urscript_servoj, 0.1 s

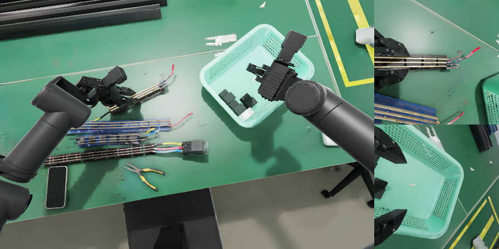R joints -79 -79 98 -99 -129 11 -53, 507 -509 157, 46 -33 -82, -58 -81 0, 98. L joints -52 17 -60 -70 5 47 -49, 546 12 37, 14 -47 -87, -96 -29 0, 27. Camera 234 -161 808, 20 -4 -98, -17 -99 0
servoj([-1.3802, -1.3755, 1.7031, -1.7296, -2.2464, 0.1922, -0.9196]) # right
rq_move(23) # right
servoj([-0.8993, 0.3052, -1.0510, -1.2285, 0.0919, 0.8151, -0.8609]) # left
rq_move(192) # left

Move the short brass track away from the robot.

rq_move(24) # right
servoj([-0.9330, 0.2768, -1.0574, -1.1898, 0.0657, 0.7818, -0.8355]) # left
rq_move(255) # left
